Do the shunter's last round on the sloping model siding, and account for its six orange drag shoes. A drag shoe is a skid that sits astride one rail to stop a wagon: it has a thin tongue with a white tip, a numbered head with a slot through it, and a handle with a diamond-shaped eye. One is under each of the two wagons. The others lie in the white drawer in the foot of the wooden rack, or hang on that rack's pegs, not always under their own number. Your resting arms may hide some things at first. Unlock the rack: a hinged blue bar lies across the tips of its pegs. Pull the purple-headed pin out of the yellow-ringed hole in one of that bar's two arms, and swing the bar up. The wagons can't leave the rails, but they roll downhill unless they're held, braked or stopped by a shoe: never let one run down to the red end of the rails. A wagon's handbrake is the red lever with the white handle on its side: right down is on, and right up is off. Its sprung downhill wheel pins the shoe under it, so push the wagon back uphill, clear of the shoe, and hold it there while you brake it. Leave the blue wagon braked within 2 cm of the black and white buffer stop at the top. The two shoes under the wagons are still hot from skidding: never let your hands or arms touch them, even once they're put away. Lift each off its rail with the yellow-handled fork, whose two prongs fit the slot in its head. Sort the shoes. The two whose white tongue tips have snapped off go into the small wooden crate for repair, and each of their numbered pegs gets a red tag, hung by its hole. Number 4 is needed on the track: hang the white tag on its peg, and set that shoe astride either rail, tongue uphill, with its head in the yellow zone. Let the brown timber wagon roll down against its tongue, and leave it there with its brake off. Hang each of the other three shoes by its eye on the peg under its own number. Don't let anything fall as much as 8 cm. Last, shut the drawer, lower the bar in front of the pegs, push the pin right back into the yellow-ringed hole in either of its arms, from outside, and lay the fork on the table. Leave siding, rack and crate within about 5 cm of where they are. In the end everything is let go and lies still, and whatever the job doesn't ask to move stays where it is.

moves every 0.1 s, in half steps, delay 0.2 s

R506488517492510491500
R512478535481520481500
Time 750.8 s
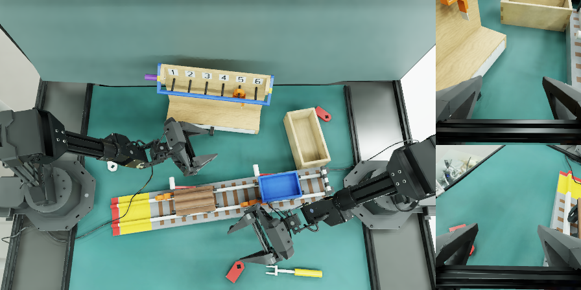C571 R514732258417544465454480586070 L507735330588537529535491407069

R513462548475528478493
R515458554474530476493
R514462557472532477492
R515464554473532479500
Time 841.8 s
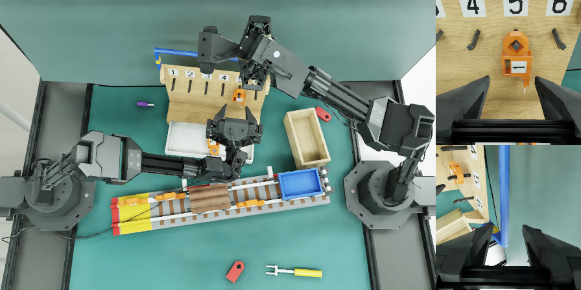C571 R523676366512588547510452587034 L524721359512523597599496488052

L503492501
L503492501
L500494500
L500496500
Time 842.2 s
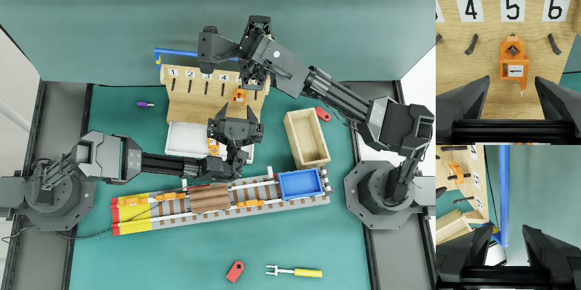C571 R523676366512588547510452587034 L524720359513522597599495488052

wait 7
L500496500
hold
hold
hold
hold
L500500512
L503502520
L502502527498502501500
L503502520
L504506514
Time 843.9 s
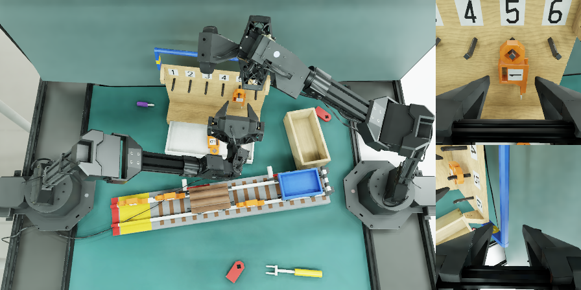C571 R523676366512588547510452587034 L524720362513522597599495488052

L505504511
L506506513
L503506517
L503510517
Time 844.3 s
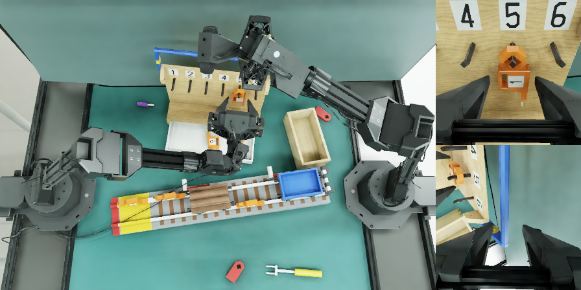C571 R523676366512588547510452587034 L525720363513523596599495487052

L502510511
L503512505
L503514501
L503512501
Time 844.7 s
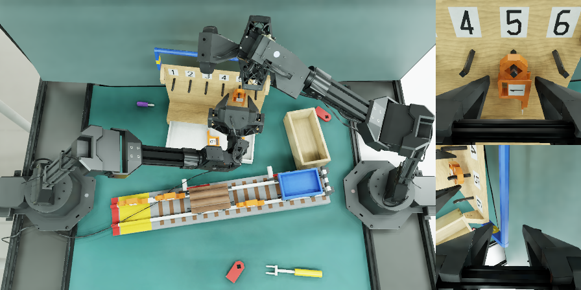C571 R523676366512588547510452587034 L525719366513523597599494488052

L503512501
L503514501
L503514501
L503512501
L500510500
L500506500
hold
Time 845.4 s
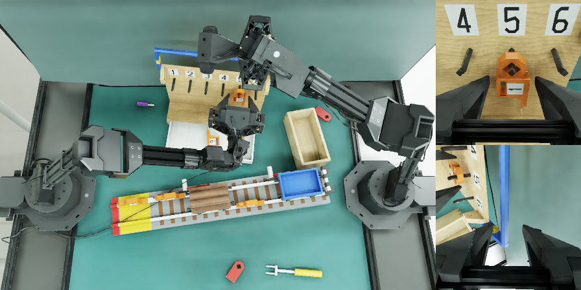C571 R523676366512588547510452587034 L525720366514523596599495487052

hold
hold
hold
hold
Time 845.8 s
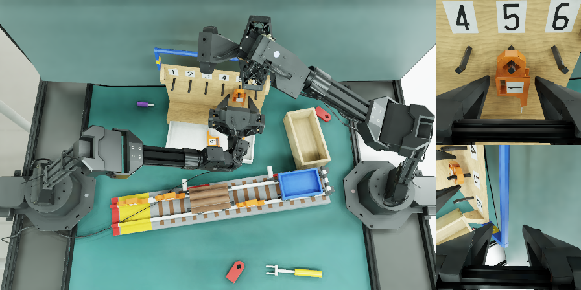C571 R523676366512588547510452587034 L525721366514523596599495487052

L498500501500498500460
L498500501500498500460
L498500501500500500462
L498500501500500500465
L499500498500500500465
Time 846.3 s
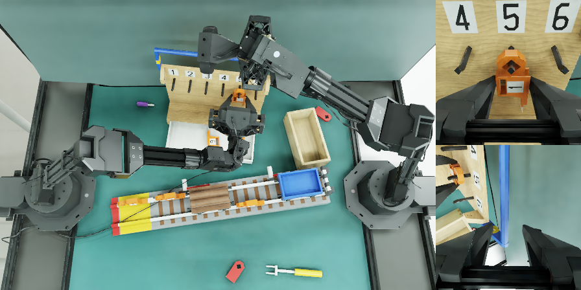C571 R523676366512588547510452587034 L525721366513523596599495487036

L499502498500500500465
L499494494
L498482489
L496482479
L497482469
L496480460
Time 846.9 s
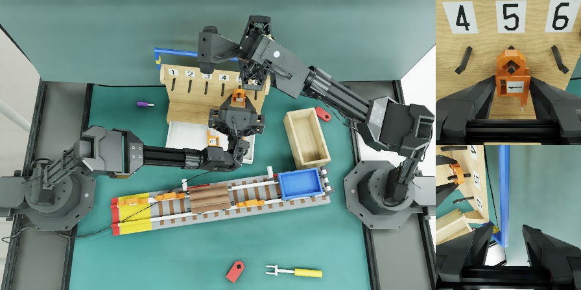C571 R523676366512588547510452587034 L525721365513523597599497488036

L494480457
L492480453
L489484448
L466486446494500499490
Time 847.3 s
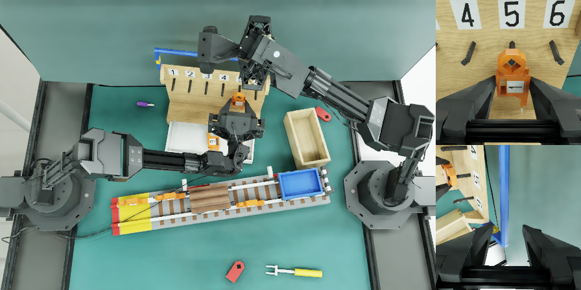C571 R523676366512588547510452587034 L524720361512522597599497488036

L443484446492500498490
L430478447491500496490
L448480462492500495490
L446482470493502497490
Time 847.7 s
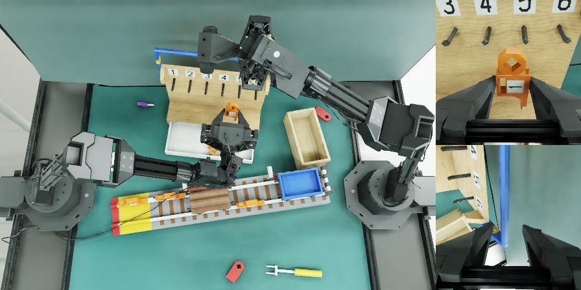C571 R523676366512588547510452587034 L516720352512526596599497489036

L432486474492502498490
L419486472490500499490
L441486480492500498490
L440490490492502498490
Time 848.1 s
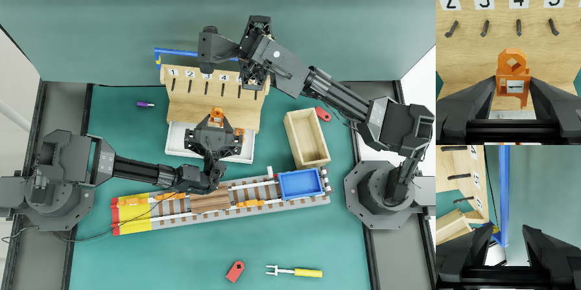C571 R523676366512588547510452587034 L504718348511531594599497489036

L430494501490502499490
L419492506490500499490
L439494507493500500490
L442496520493500500490
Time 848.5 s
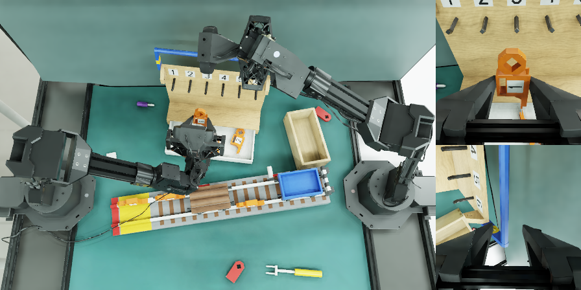C571 R523676366512588547510452587034 L495717348512536593599496488036

L441500527493500500490
L439498531493498500490
L449500527494500501490
L462500519
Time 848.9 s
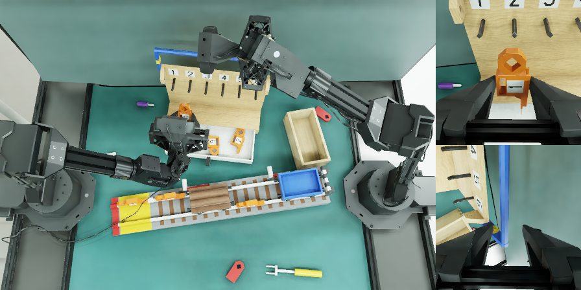C571 R523676366512588547510452587034 L484716353512540591599495489036

L474504519
L484506519498500501490
L488508519
L490506518
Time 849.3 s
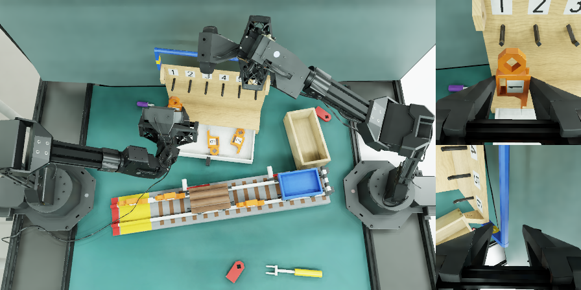C571 R523676366512588547510452587034 L480717356512542590599495489035

L491506515
L491506512
L491506515
L491506512
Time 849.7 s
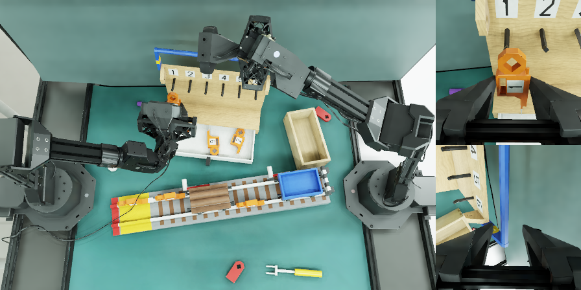C571 R523676366512588547510452587034 L479717359512542590599495489035

L493504507
L496502500
L496502498
L496502498
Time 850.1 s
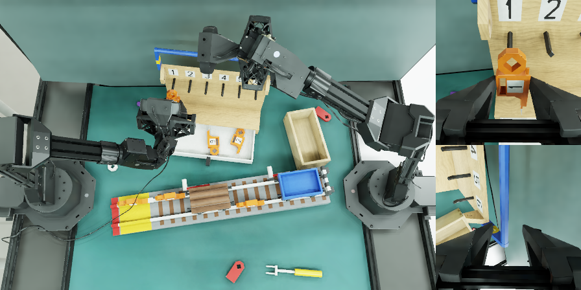C571 R523676366512588547510452587034 L479718361512542590599495489035

L496502498
hold
hold
hold
hold
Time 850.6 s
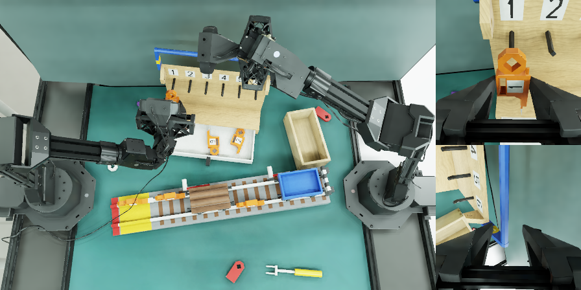C571 R523676366512588547510452587034 L478718361512542590599495489035

hold
L500504504502500499490
L504504510508502497490
L504508514511502498490
L500510512507500500490
L496512509
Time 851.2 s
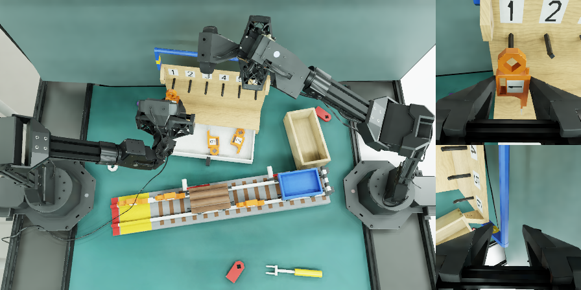C571 R523676366512588547510452587034 L479717361514538591599492488035

L495512508
L496512505
L496512505
L496512505
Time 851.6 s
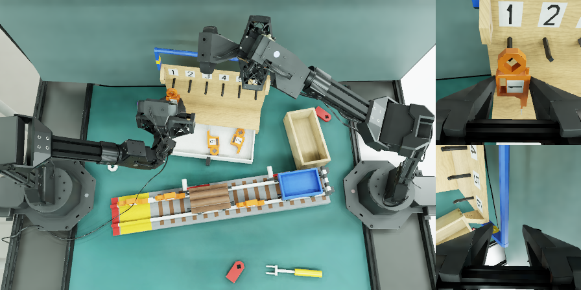C571 R523676366512588547510452587034 L479717362515537592599492488035

L498510504
L499506503
hold
hold
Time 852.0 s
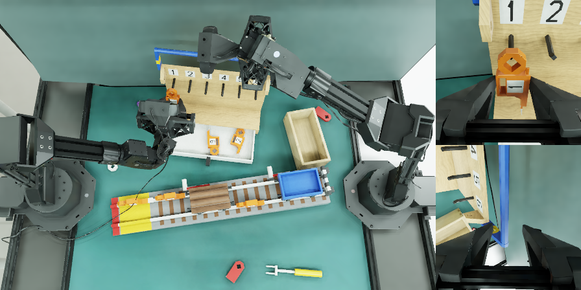C571 R523676366512588547510452587034 L479718362513538592599494488035

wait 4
L501500506
L500502512
L501504509
L504504510
L506506510
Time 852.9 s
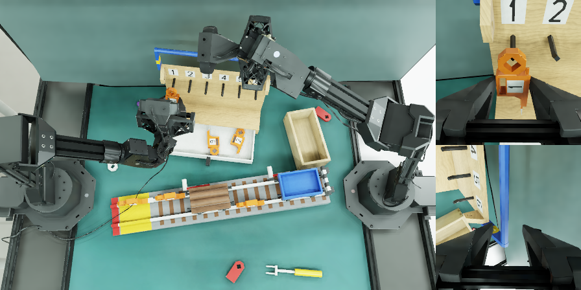C571 R523676366512588547510452587034 L478719364513537592599494489035

L505504508
L505500511
L506500513
L505500511
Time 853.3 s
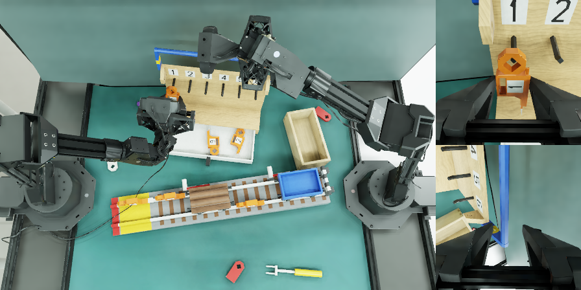C571 R523676366512588547510452587034 L478720365513537592599495488035

L506502513
L507500515
L507500512
L506500513
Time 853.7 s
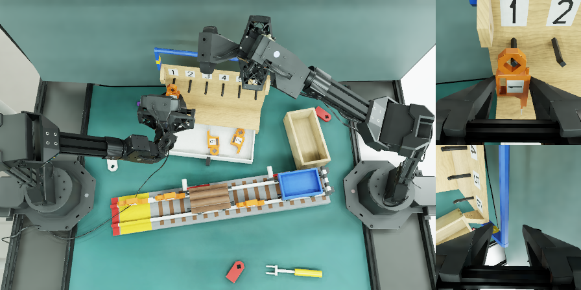C571 R523676366512588547510452587034 L479721367513537592599495488035

L505500516
L503500512
L503500508
L500500504
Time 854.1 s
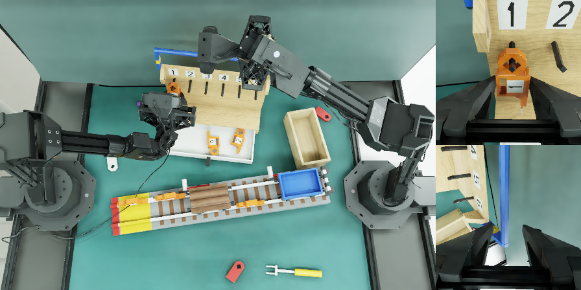C571 R523676366512588547510452587034 L479721369513537592599495488035

L502500503
hold
hold
hold
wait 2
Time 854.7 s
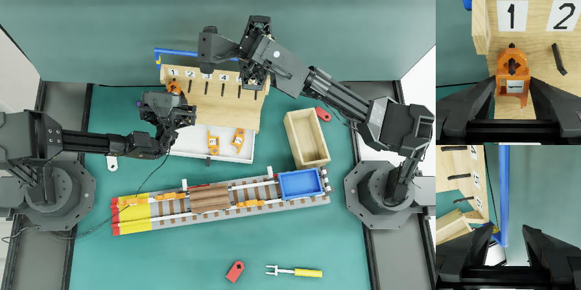C571 R523676366512588547510452587034 L479721370513537592599494488035

hold
L500500500500500500514
L500500500501500502511
L500500500501500502510
hold
L502498496
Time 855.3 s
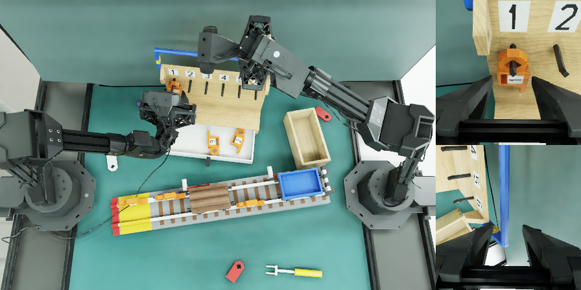C571 R523676366512588547510452587034 L479721370513538592599494489044

L502498496
L502490480
L499484461
L489482436496500500500
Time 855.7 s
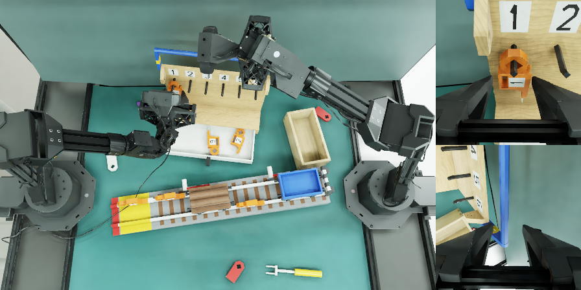C571 R523676366512588547510452587034 L479721369511538592599494490044

L478480422492500498500
L477488444492500498500
L461508456483496499500
L441526466474492500500
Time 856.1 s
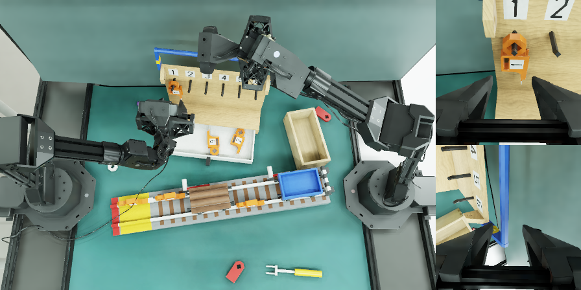C571 R523676366512588547510452587034 L477719358512542590599493491044

L446526470474494500500
L444528467472494501496
L438534461468492501500
L447530467472494501500
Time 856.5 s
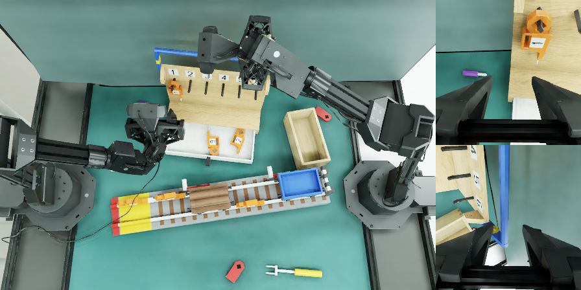C571 R523676366512588547510452587034 L468723354507554584600491497044

L446532466471494499500
L438538461468492498500
L447532467474492500500
L443534469472492501495
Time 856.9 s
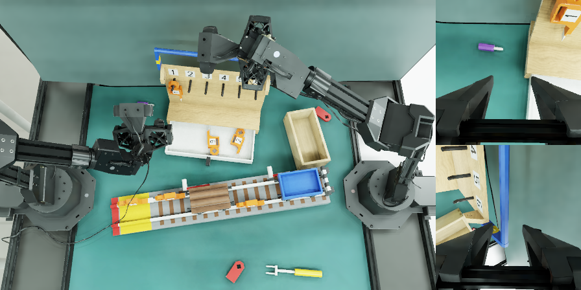C571 R523676366512588547510452587034 L459728348504568573599490504043

L436538465468492501495
L443534469472492501500
L442536468469492500500
L436540465468492501500
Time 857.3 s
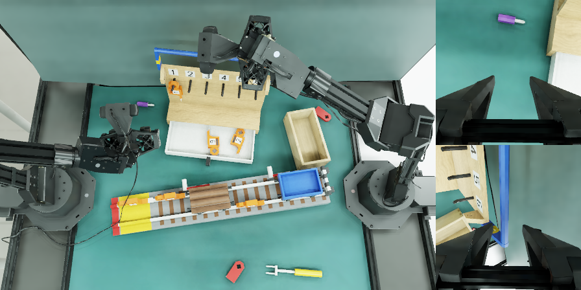C571 R523676366512588547510452587034 L449734342500581559599491511039

L443536469472492501500
L444538467469490500500
L438542461467490499500
L445536468472492501500
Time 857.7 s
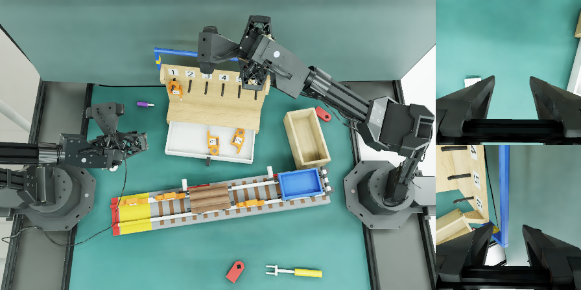C571 R523676366512588547510452587034 L439740336498590544598493518039

L449536471475492501500
L454536472477494500500
L456536475478494502500
L468530482484494501500
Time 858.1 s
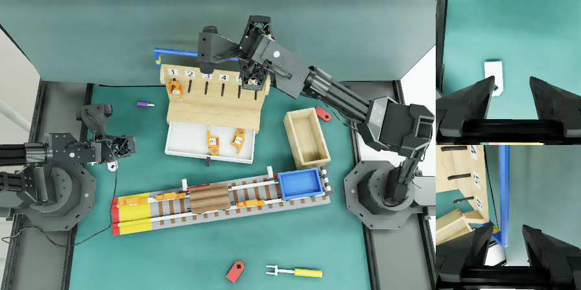C571 R523676366512588547510452587034 L432745332497595531597496523039

L478530490489496502500
L485532495
L487532498
L490530499
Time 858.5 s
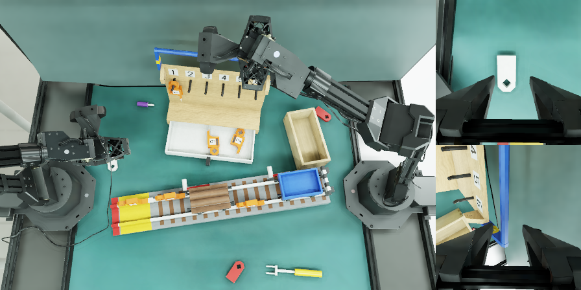C571 R523676366512588547510452587034 L429749330497597525597496526039

L488528500
L487528498
L487528498
L489526497
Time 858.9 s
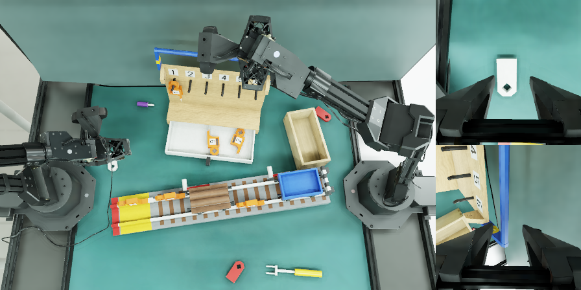C571 R523676366512588547510452587034 L428752331497597525597496525039

L489518497
L488514496
L488512496
L490512495
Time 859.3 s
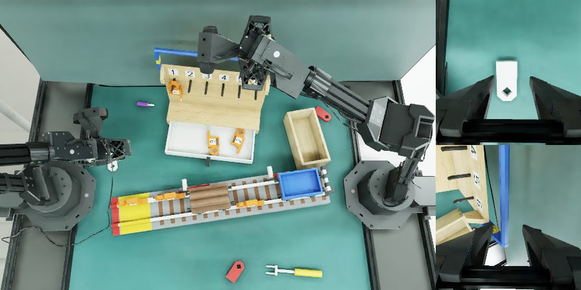C571 R523676366512588547510452587034 L428753331497597525597496525039

L490512495
L490510495
L491508496
L493504497
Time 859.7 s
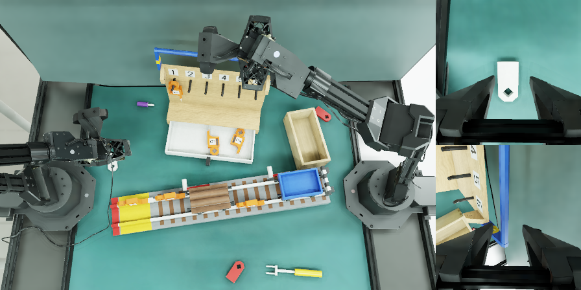C571 R523676366512588547510452587034 L427754331496597524597497525039

L496504498
L499502498
hold
hold
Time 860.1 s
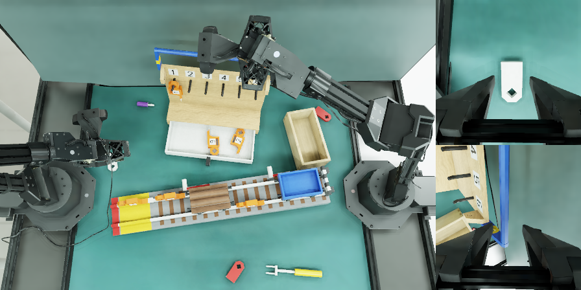C571 R523676366512588547510452587034 L427755331496597524597498525039

hold
L500510504
L500518507
L500516507
L499516506
L499516506
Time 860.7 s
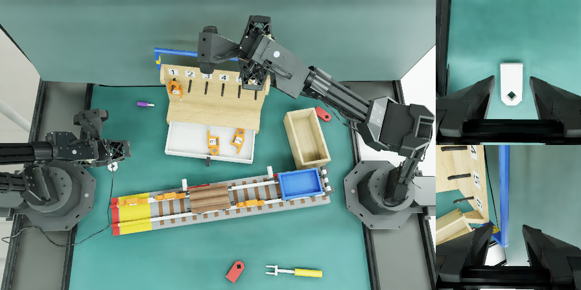C571 R523676366512588547510452587034 L427757332496597524597498525039

L498514504
L498514504
L499514506
L499514506
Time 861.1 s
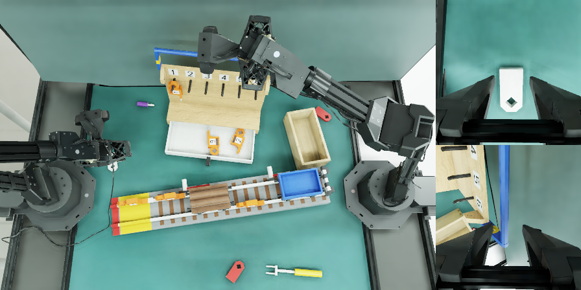C571 R523676366512588547510452587034 L426760332496597524597498525039

L499508503
hold
hold
hold
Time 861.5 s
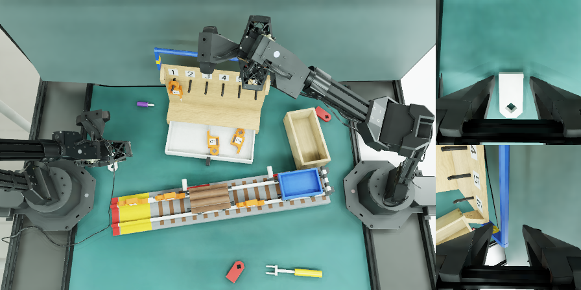C571 R523676366512588547510452587034 L426761333496597524597498525039

hold
L500500500499500498461
L500500500500500500461
L500500500500500500474
L500500500500500500474
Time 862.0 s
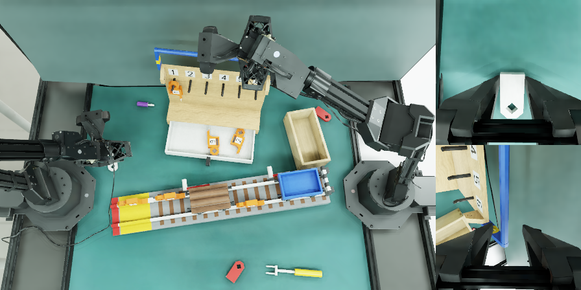C571 R523676366512588547510452587034 L426761333496597524597498525027

L500500500500500500474
L503470501500496496490
L504440500500494493490
L518442506500484481490
L530460507498476471490
L540474511497472464490
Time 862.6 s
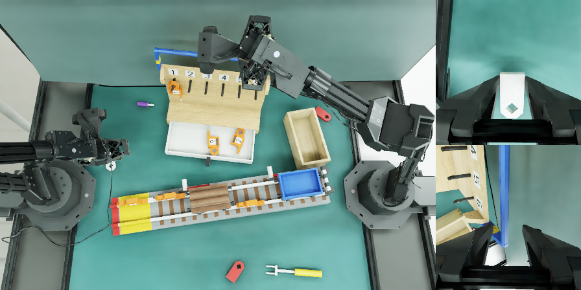C571 R523676366512588547510452587034 L426755332498597523596495529027

L543478513497472462490
L546478514498472459490
L545478512498470459490
L545478512497470462490
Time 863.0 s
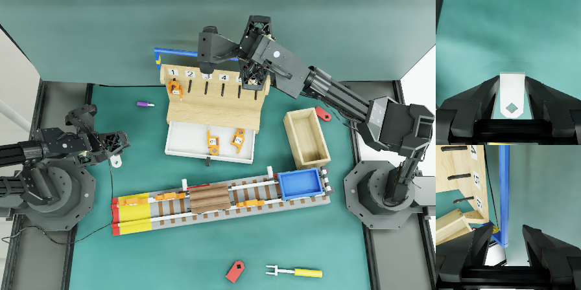C571 R523676366512588547510452587034 L432752334515597521586477546027

L543480509496472463490
L544480510495472461490
L545480512495470461490
L548480513495472461490
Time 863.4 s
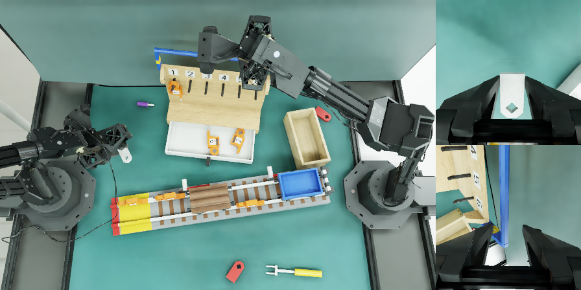C571 R523676366512588547510452587034 L439749335532592523569461561027

L550476512495472461490
L550478512496470463490
L552476512496470463490
L556476510494474464490
